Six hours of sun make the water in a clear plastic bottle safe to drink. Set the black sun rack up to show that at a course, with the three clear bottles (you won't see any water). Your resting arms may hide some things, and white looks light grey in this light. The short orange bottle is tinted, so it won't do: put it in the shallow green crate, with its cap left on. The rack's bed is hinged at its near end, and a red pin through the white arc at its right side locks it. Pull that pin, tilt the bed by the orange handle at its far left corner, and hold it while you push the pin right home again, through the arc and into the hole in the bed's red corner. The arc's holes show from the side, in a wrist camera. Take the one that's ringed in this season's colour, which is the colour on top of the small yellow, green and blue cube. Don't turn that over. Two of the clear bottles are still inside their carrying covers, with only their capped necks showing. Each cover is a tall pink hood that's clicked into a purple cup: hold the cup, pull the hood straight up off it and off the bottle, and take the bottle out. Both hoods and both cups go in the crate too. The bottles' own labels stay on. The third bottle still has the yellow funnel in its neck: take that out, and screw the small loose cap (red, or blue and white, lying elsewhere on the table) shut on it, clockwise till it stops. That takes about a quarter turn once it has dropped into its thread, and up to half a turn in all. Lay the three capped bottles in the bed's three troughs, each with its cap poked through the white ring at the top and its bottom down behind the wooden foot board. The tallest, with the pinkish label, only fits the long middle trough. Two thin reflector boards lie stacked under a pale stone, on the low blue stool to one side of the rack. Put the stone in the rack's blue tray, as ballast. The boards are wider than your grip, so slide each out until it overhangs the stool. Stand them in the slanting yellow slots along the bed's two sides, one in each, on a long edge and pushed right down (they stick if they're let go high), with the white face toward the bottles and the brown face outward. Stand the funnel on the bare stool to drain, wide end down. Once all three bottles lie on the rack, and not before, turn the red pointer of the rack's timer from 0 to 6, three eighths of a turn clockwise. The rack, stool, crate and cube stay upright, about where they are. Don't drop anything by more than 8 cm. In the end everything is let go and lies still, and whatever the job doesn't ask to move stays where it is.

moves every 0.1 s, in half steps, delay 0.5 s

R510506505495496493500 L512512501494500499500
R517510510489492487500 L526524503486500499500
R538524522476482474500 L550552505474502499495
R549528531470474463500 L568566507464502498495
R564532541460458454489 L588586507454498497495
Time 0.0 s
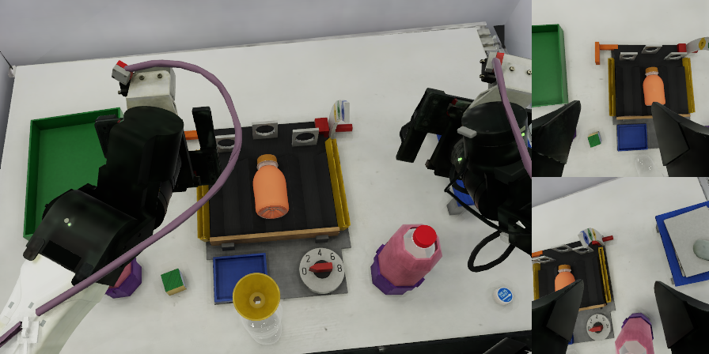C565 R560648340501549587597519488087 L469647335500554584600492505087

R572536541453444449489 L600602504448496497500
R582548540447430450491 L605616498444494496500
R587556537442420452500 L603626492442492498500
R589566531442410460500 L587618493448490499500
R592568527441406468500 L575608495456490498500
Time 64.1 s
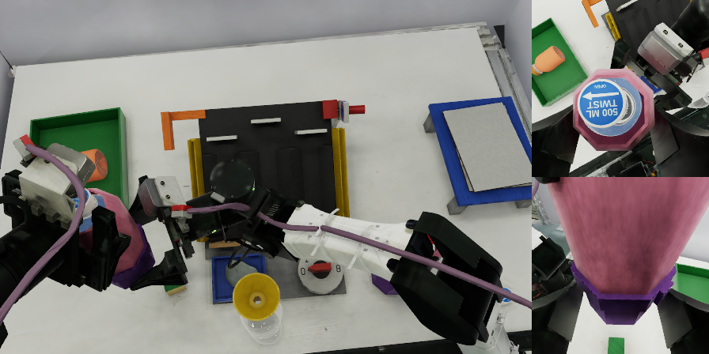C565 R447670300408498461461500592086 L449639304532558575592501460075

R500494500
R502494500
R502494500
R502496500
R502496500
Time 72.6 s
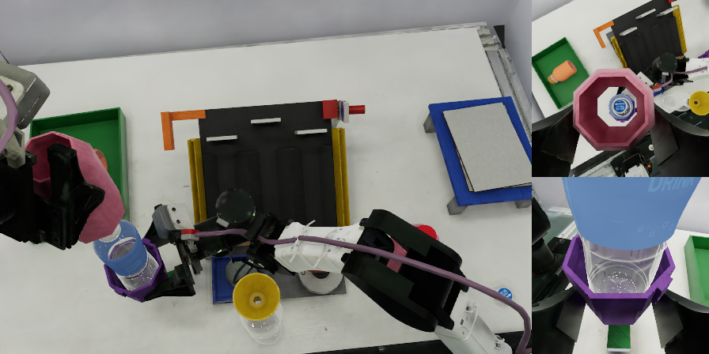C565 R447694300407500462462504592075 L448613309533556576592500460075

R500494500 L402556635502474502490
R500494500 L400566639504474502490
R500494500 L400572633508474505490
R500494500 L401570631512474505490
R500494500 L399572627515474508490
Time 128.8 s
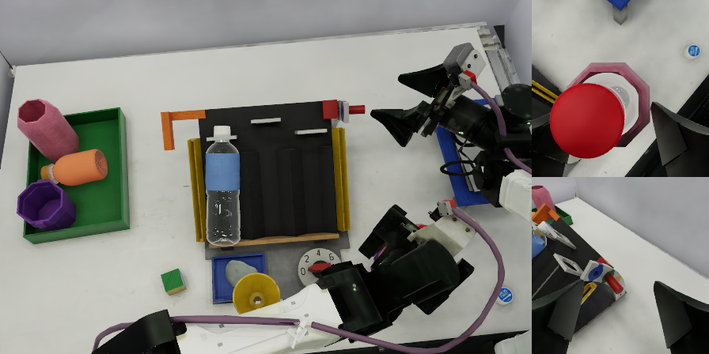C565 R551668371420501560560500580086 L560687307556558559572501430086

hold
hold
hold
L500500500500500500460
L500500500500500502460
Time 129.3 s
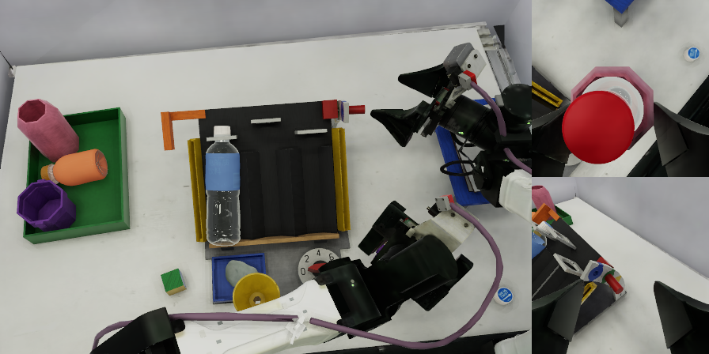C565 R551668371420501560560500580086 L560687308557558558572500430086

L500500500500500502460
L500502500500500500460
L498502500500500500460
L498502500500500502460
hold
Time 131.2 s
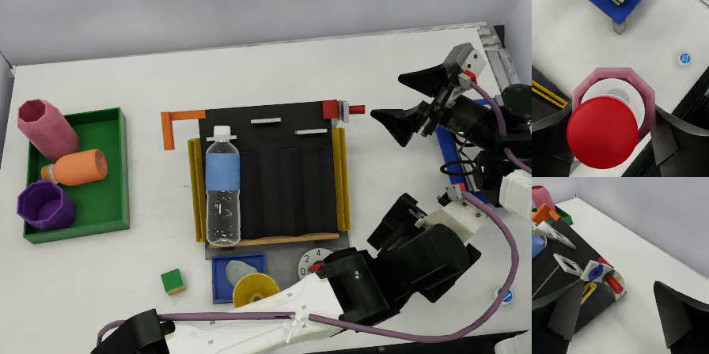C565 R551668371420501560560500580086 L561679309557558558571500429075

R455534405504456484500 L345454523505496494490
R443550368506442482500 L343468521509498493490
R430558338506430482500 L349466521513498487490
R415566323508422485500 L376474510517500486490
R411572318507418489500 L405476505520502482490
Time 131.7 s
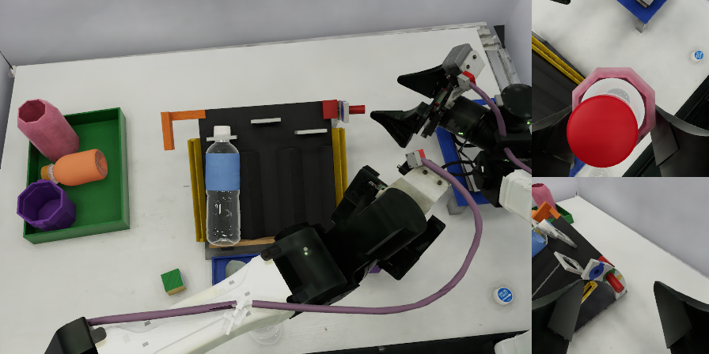C565 R550669370418502558558499582086 L541666315555558560574500433075

R408578328503422492500 L441478502520504482490
R408580338501428494500 L462486500518504484490
R414564371500444496500 L480486500515504487490
R423554400498460496500 L488488499513504489490
R442546432496474498500 L496486498511504491490
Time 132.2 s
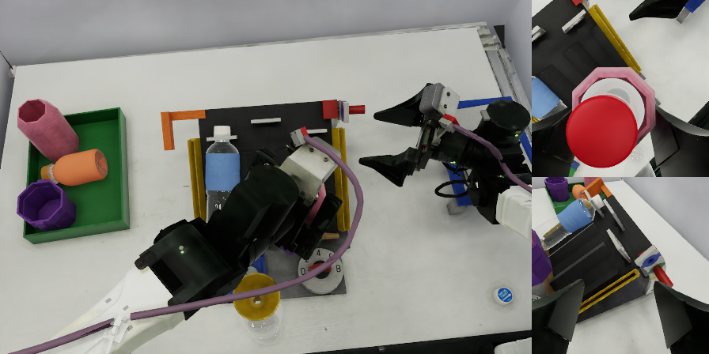C565 R541676352405509531530492595086 L512662320552555566579501438075

R457536449494484497500 L498486498509504491490
R469528465496490500500 L500488498507502493490
R477522472498494500500 L500490498507502493490
R486520475496496500500 L500490496505502494490
R492522475492498497500 L500492496505502494490
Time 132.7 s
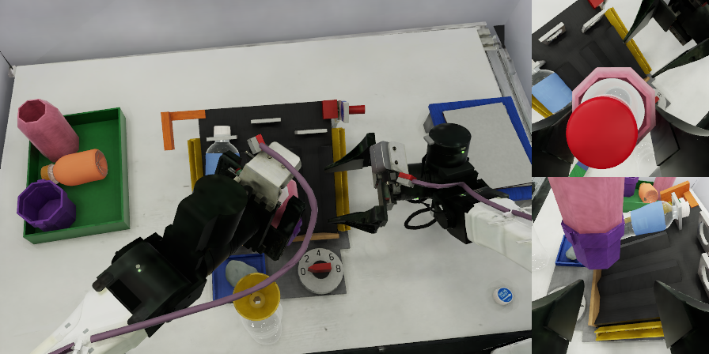C565 R524685331401512497495487599086 L504662321554548569579501438075

R496522476492498497500 L500492496505502494490
R496522476490498497500 L500494498
R497522474490496497500
R497522474490496497500
R498518478492496497500
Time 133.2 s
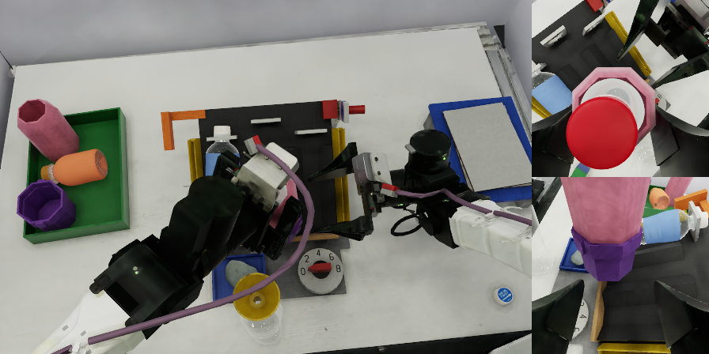C565 R519687328401511492491484598086 L504661321556545570578500438075

R499512486494498497500
R501504494
R500502496
hold
hold
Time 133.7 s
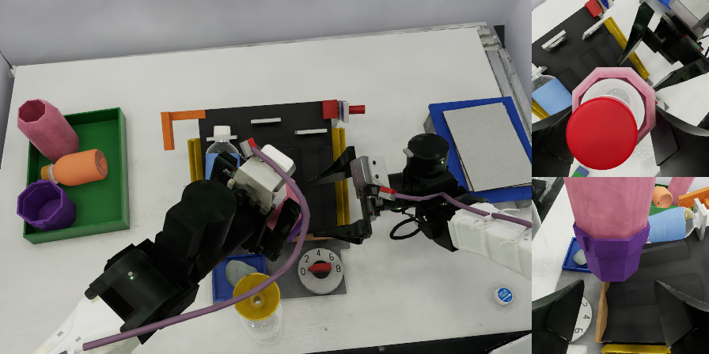C565 R519688326401512492490487599086 L504660321557543570578500437075

hold
hold
hold
hold
hold
hold
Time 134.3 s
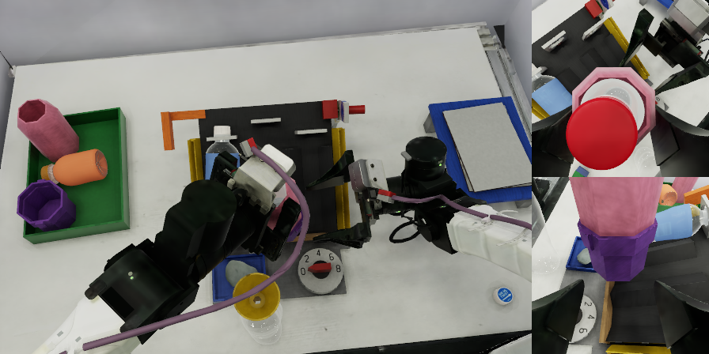C565 R518689325401512491489489599086 L504660321557543570578500437075

R488494503504500502500
R478492504506498503500
R466492503506498503500
R461494506506498505500
R461498512506502505500
R460496516506504505500
R460492516506504505500
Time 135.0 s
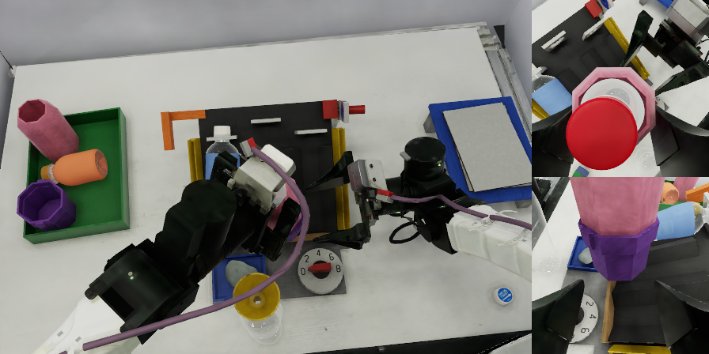C565 R518690325401513490489490599086 L504660321557543570578500437075

R460490516506504505500
R462490516506504505500
R460490516506502505500
R462486514508502505500 L504496500
R464482515508500505500 L506492503
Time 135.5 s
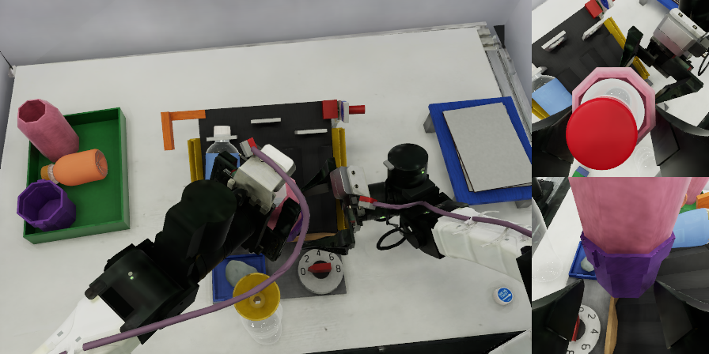C565 R512691322402513488487490599086 L504660321557543570578500437075

R473478513507500507500 L508490503
R477476514509498507500 L510488501
R481476514509498507500 L510488501
R486478517507498507500 L506490503
R486478517507498507500 L502492502
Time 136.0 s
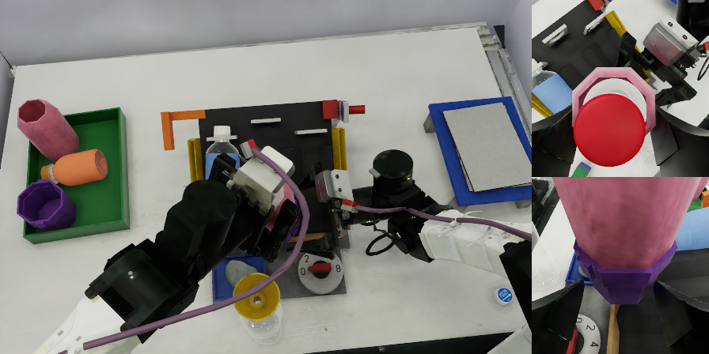C565 R507694322402515490489492599086 L502662321555545570578501438075

R486480515507498507500 L500494502
R489482511507498507500
R493486505506498505500
R498492502 L496502498
R500496502 L496502500
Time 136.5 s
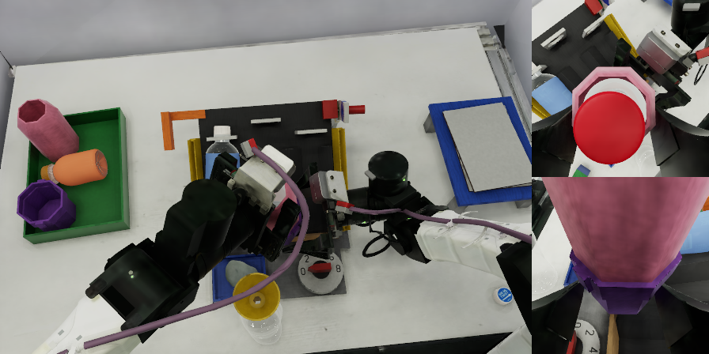C565 R505694322402515490489491599086 L503661321557544570577500437075

L496502498
L496502498
hold
hold
hold
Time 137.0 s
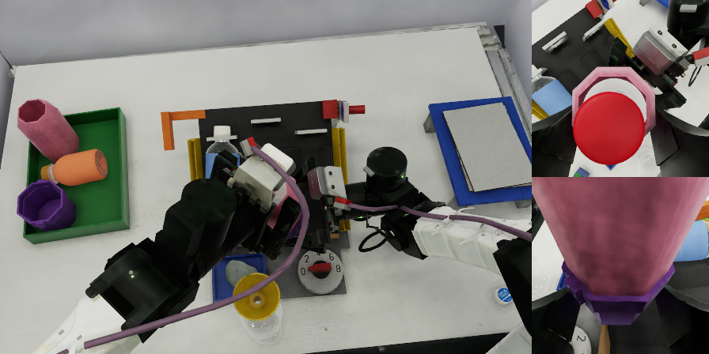C565 R504691324401512491489487599086 L504660321557542570578500437075

R502502500498500500460
R502502500498502500460
R502502502498502500460
R502500502500502500460
R502500502500502500460
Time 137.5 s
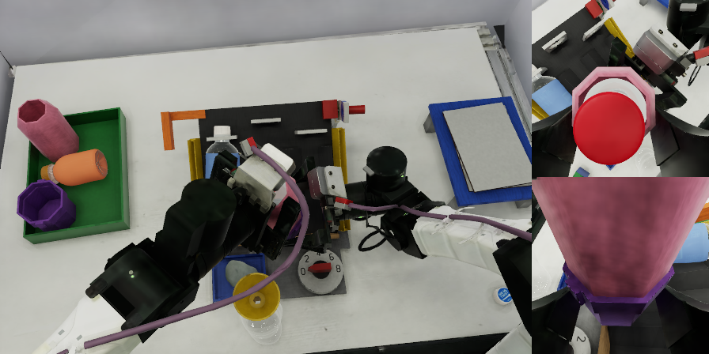C565 R504691323401512490488487598086 L504660321557543570578500437075

hold
hold
hold
hold
R502510500498502498490 L500492502502500498490
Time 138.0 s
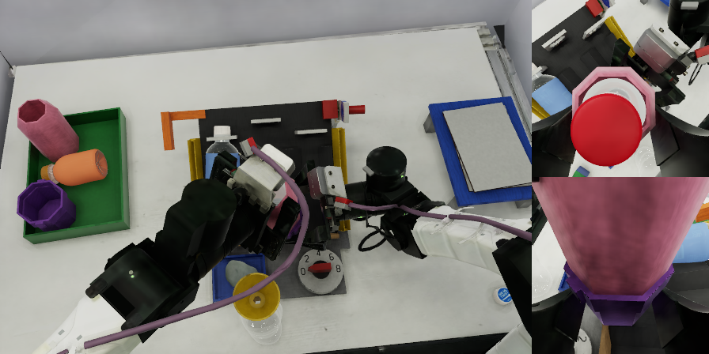C565 R504691323401512489488488599075 L504660321557543570578500437075

R506518497494504495490 L502484502
R506520499493504493490 L504478504504500496490
R506522501493504493490 L504472504507500495490
R506524499493504493490 L503474506507500495490
R506524499493504493490 L505474507509500493490
R504524498493504493490 L505474507509500493490
R504524498493504493490 L505472507509500493490
R504524498493504493490 L505472507509500493490
R506524499493504493490 L505472507509500493490
R506524499493504493490 L505472507509500493490
R506524499493504493490 L505474507509500493490
R504524498493504493490 L505474507509500493490
R504522498493504493490 L505474507509500493490
R502506496 L506478505507500495490
R498486498504496502490 L502492502
R496474500509494507490 L498520498496500504490
R494472497509494509490 L496536496491500507490
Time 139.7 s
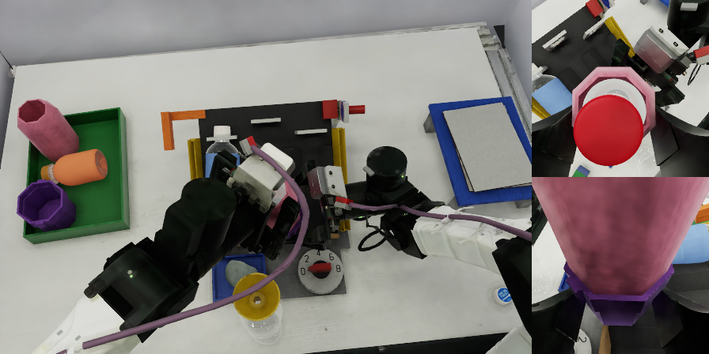C565 R504693323401513490489490599075 L503659321557543570578500437075

R494472499509494509490 L496538496491500509490
R494472499509494509490 L496538496491500507490
R496474500507494507490 L496536496491500507490
R496476500507496507490 L496536496491500507490
R496480500506496505490 L496530496491500507490
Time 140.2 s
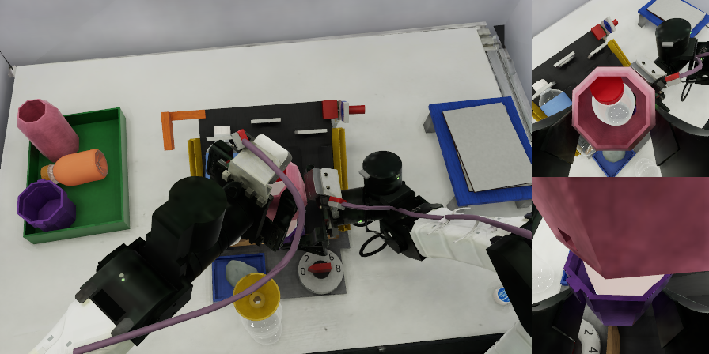C565 R505697323402518493492496600075 L505652322559533573578500437075

R496480502506498505490 L498522498493500505490
R498484502 L498516498496500504490
R498488504 L500508500
R498494504
R498500504 L500494500
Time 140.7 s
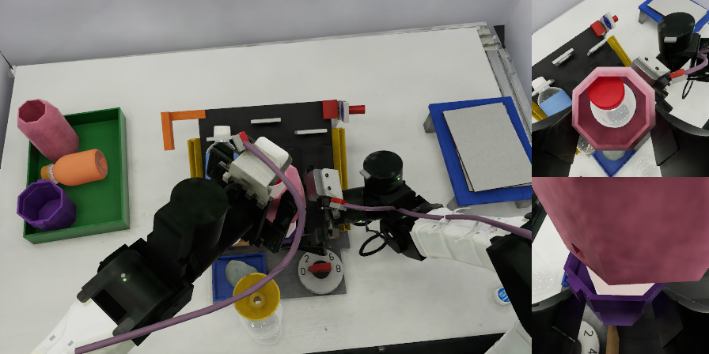C565 R505696323402516491490494599075 L504654322559536573578500437075

R500502504 L500494500
R500504504 L500494500
R500504502 L500494500
R500506502 L500494500
R502506502 L500494500
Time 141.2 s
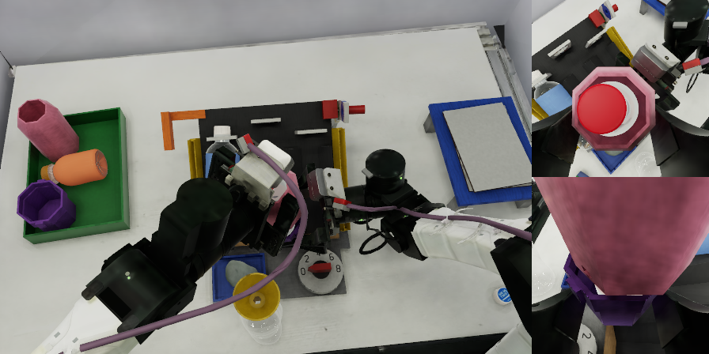C565 R504693323401514490489491599075 L504657322558539572578500437075

R502506502 L500494500
R502510504502500500490 L496494496496500504490
R501516506506498503490 L493492489491500507490
R501524508506498505490 L491482487491500507490
R501534508506498503490 L493466487493498505490
R504540504 L493444487
R504538500 L493428485
R504530498 L493416485
R506528497 L489414485
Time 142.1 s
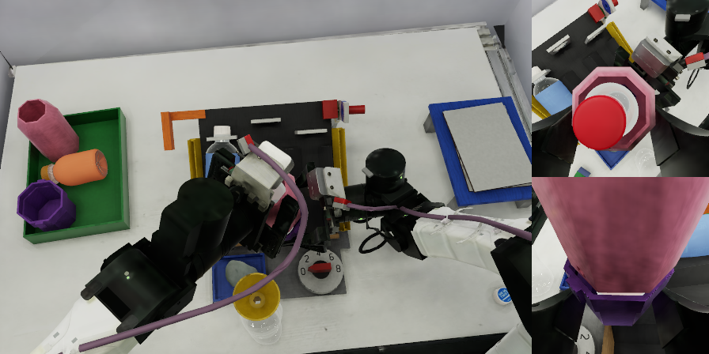C565 R504693323401513490489490599075 L503657321557542571578500437075

R507526495 L487424485
R507526495 L487434485496498504490
R509526495 L487440485495498506490
R509526493 L487442485496498504490
R507524493 L487444485496500504490
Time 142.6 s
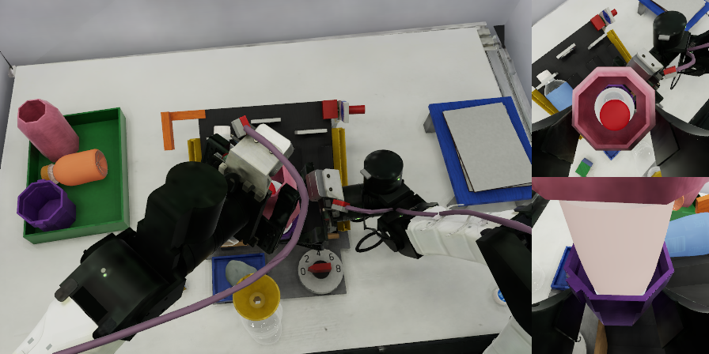C565 R503695325401512490489487598075 L503645319557542570578500437075

R507520493 L487446485
R505514492 L487448485496500504490
R503508494 L489450487496498504490
R502502498 L468456503493488505490
L446462521489476505490
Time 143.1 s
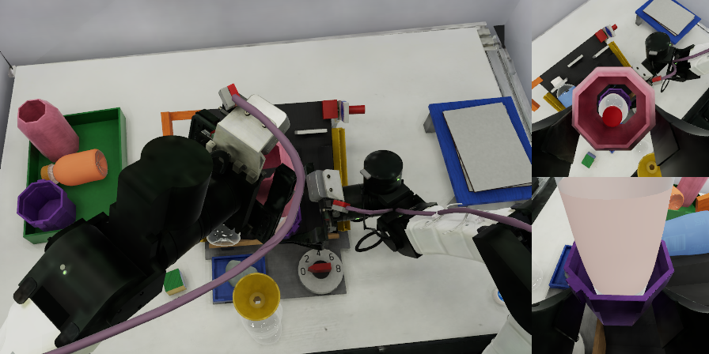C565 R504697325401512490489486598075 L501628317557541571578499437075

L413488548485460507490
L388510571481444508490
L373542590477432510490
L370556600477428508490
L369570608477424506490
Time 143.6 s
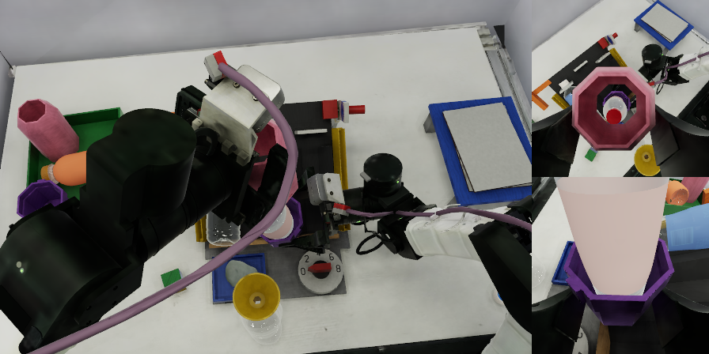C565 R504699324401513489488488598075 L500618316557541571579499438075

L366576611481424504490
L369580610485424505490
L371582608488424503490
L371584608494426503490
L371584608498426502490
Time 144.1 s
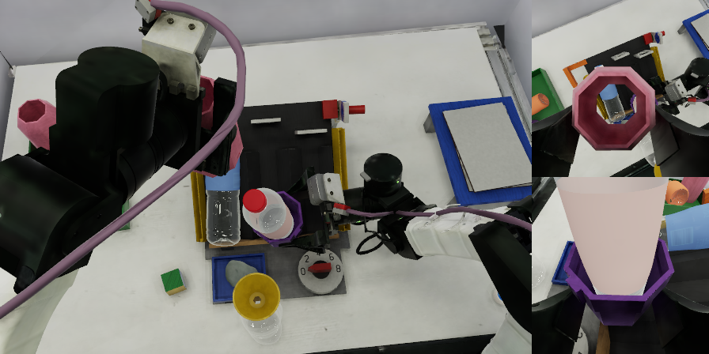C565 R504699324401513489488488598075 L478622334524552582596497474075

L369588604500428502490
L369588602504428502490
L372592598506432503490
L370598592508432503490
L371604586510436505490
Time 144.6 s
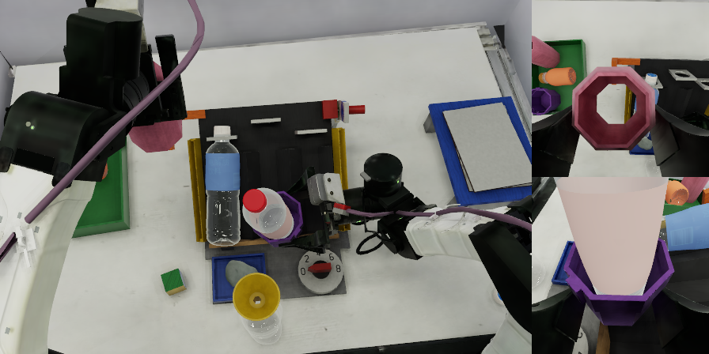C565 R504699324401513490488488598075 L456638352489562578599499514075

L372608580512438505490
L380606571512444505490
L389602561514448505490
L409586547514458505490
L424572535511464507490
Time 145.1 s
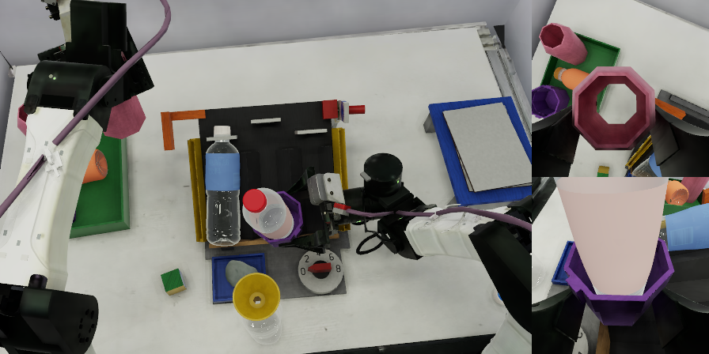C565 R504699324401513490488488598075 L432660372457564564584501555075

L445554523509474507490
L458542516509480507490
L469530507507486507490
L474524501505488507490
L476514500503490506490
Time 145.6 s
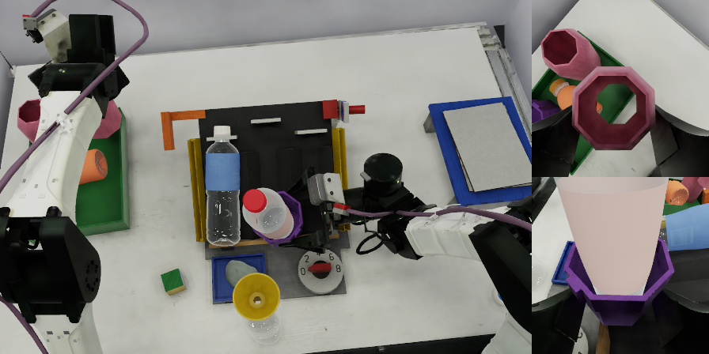C565 R504699324401513490488488598075 L416680382442562552567501574075

L476508500501492506490
L476504498501492506490
L476506496499492506490
L477506494497492506490
L477508492497492506490
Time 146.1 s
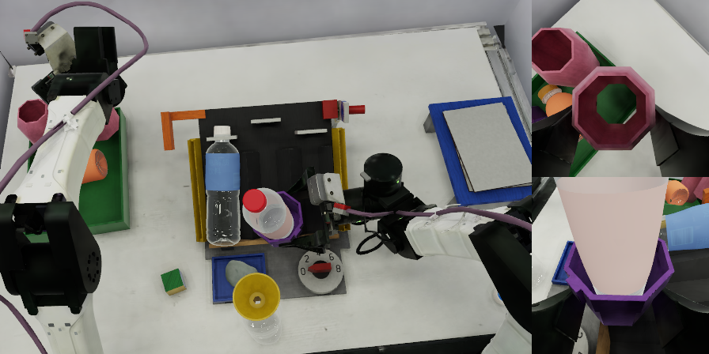C565 R504699324401513489488488599075 L412688385438560551562498578075

L479508492497492506490
L486508495498494504490
L494506497
L500504500
hold
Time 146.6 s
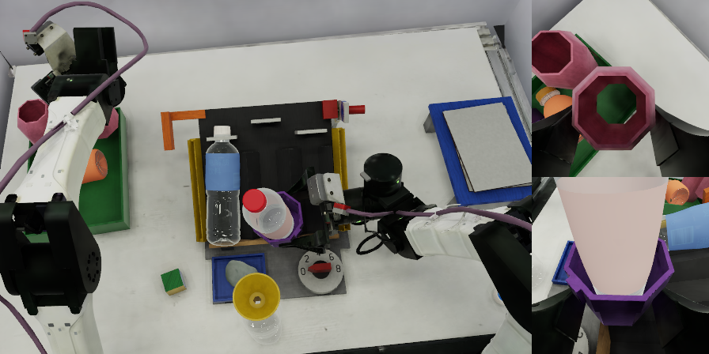C565 R504699324401513489488488599075 L411687385437559551561498579075

L504496500
L504496500
L504496500
L504496500
L504496500
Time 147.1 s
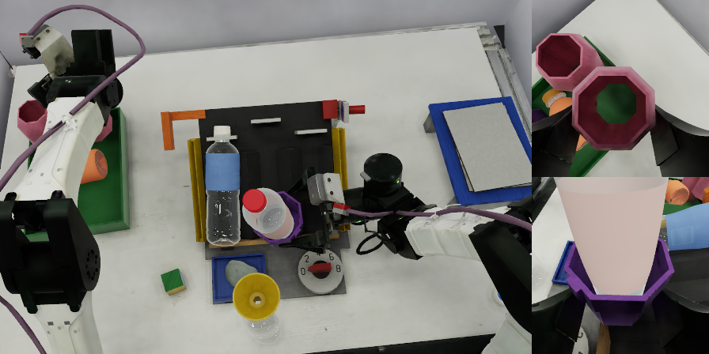C565 R504699324401513489488488599075 L409689384434558548559500581075

L502496500
L502496500
L502496500
L502496500
hold
L502496500
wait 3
L504502500
L506506501502502500490
L506510501
L504516498
L504514500
L506514501504502502490
L508512503506502503490
L508514503506502503490
L508508503506502503490
L505502507508502503490
L506502505506502503490
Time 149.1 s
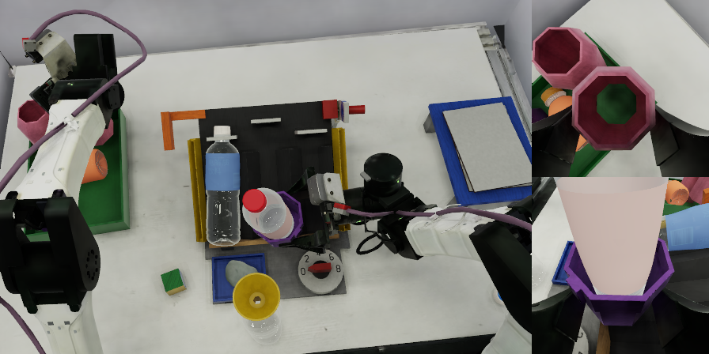C565 R504699324401513489488488599075 L409691384434559547559500581075

L504506502506502505490
L504508502506502505490
L504510500504502504490
L504508502504500504490
L504506502506500505490
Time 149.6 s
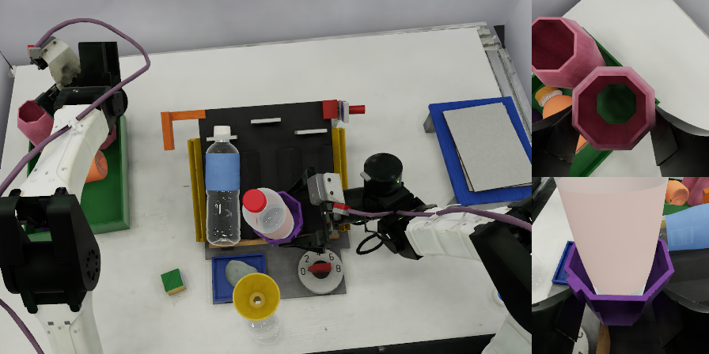C565 R504699324401513489488488599075 L409696383434559548559500581075

L502510502506500505490
L502516498
L502514500
L502506502506500505490
hold
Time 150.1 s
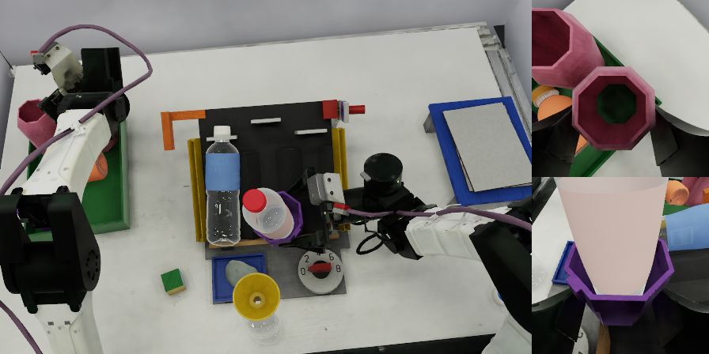C565 R504699324401513489488488599075 L409698383434558548559500581075

hold
hold
hold
hold
L502496500
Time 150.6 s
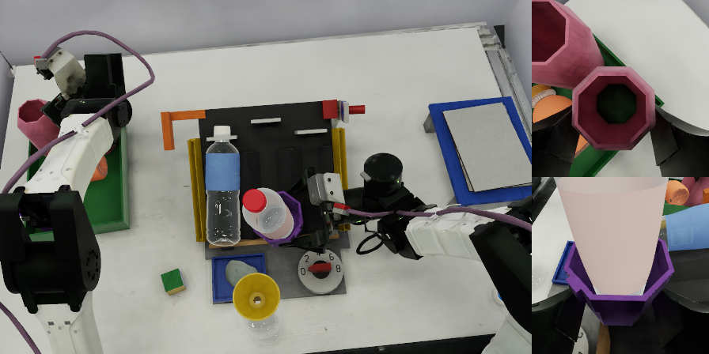C565 R504699324401513489488488599075 L409701383434557548559499581075

L500494500
L500496498
L500496498
L500496498
L500496498
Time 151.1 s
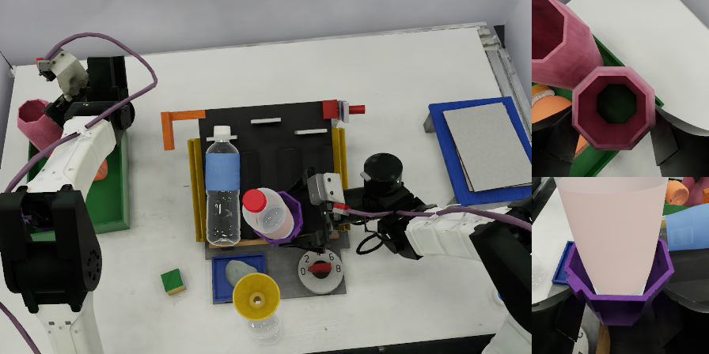C565 R504699324401513489488488599075 L409701383433556549558499581075

hold
hold
hold
hold
hold
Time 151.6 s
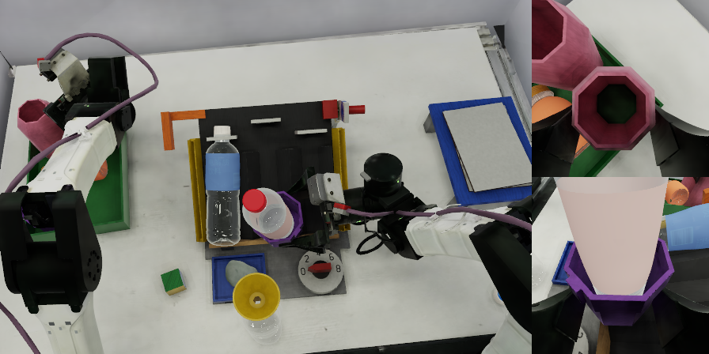C565 R504699324401513490488488599075 L409701383433555549559499581075

hold
hold
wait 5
R505486492494498503490 L500500502500500500514
R509470487487498507490 L500500500500500500512
R514454479481496510490 L500500500500500500512
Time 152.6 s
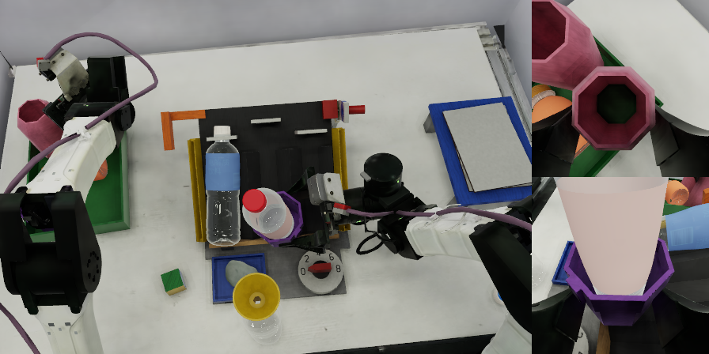C565 R504699324401513490488488599075 L410701383433555549559499581075

R519442470477494514490
R517458470474492516490 L511490491
R513476473476494516490 L522478480500498498500
R499500492483498512490 L535468469
R487520507489502509490 L548462463
R487540513492504503490 L550466463
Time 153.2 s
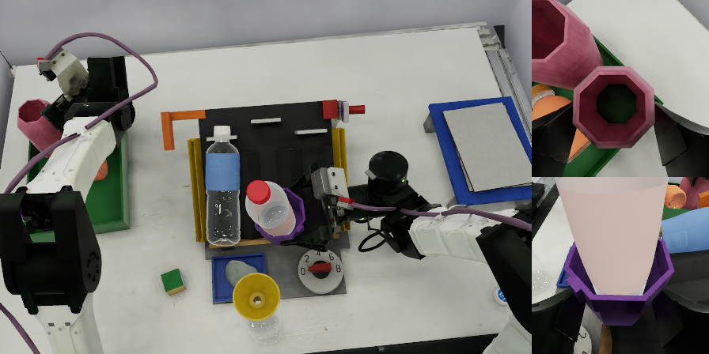C565 R506693324401508489489493599075 L410701383433555549559499581086

R487546513494504501490 L544472460
R491536511 L534470457500502496500
R493532511498504500490 L529462453503510492500
R495522512 L523448446509524487500
R495516510 L523436448516536481500
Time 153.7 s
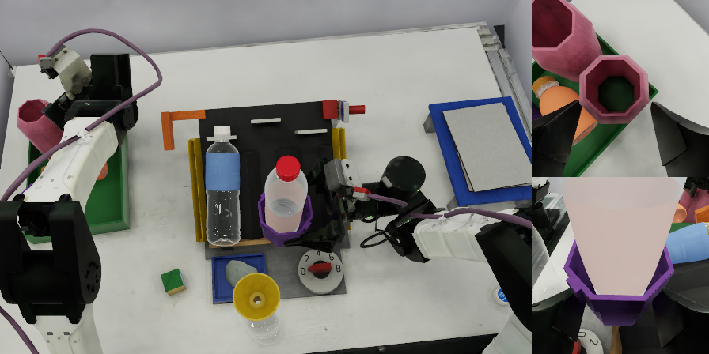C565 R506691322401500487487500599075 L416694380435556552561498579086

R495514510 L545436448522558480500
R493514507 L567440454528574481500
R493514507 L591456457534588483500
R493514507 L610464461538598486500
R495514510 L622472464541602488500
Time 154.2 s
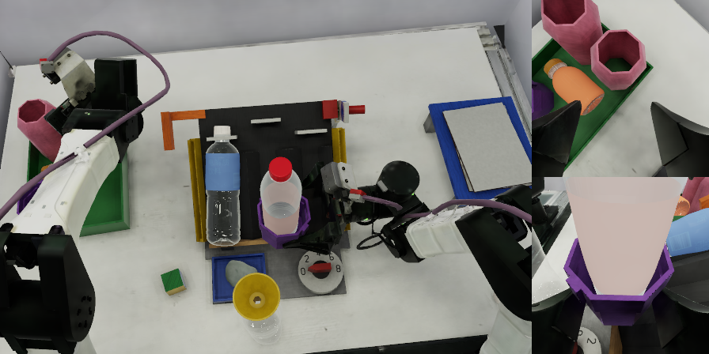C565 R506694323401500487487501599075 L423685369443558558568493573086

R495508508 L626474464545604490500
R495500506 L631474459549606495500
R496494504 L633472453553606495500
R498496502 L638472443555606497500
R498498498 L641470434556608500500
